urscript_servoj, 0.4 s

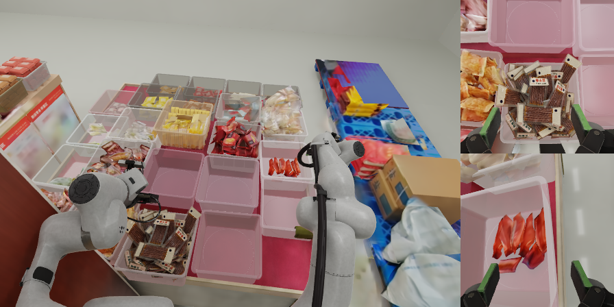R joints -3 50 -16 -72 59 141 -45, 853 -420 209, 57 25 -78, 2 -96 -29, 91. L joints 6 -64 7 -161 1 126 11, 345 334 439, 48 0 -88, 2 -100 2, 90. Camera -101 3 1191, 68 3 -73, 8 -100 3
servoj([-0.0446, 0.8759, -0.2838, -1.2568, 1.0223, 2.4681, -0.7784]) # right
rq_move(0) # right
servoj([0.1047, -1.1088, 0.1250, -2.8022, 0.0237, 2.1950, 0.1839]) # left
rq_move(1) # left

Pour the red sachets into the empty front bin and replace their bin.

servoj([-0.0536, 1.0228, -0.2904, -1.0987, 1.0806, 2.4932, -0.8131]) # right
